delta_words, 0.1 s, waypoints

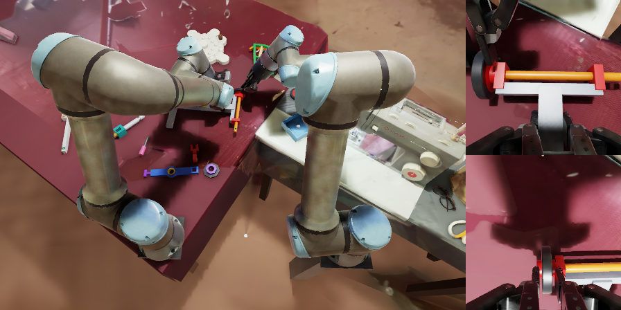R 36 913 797, -50 87 3, -12 -3 -99, 21. L -51 936 725, 34 94 -5, -11 -2 -99, 29. Camera 975, -1 88 47, 100 1 0

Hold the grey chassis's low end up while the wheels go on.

R right 8 up 13 close 1 L right 0 tipaway 0 close 29
